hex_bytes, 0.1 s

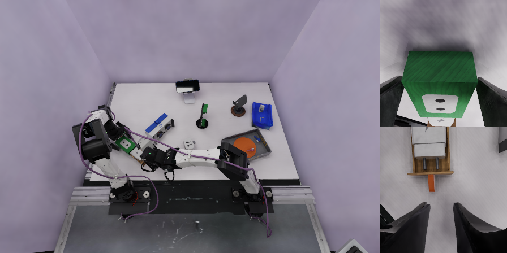R -190 879 332, -55 71 45, 64 0 77, 29. L -383 929 456, 0 100 -1, 59 1 81, 85. Camera 951, 0 85 52, 100 0 0

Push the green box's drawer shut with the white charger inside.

7FB7E68178048017F0ABE800800800800800800015
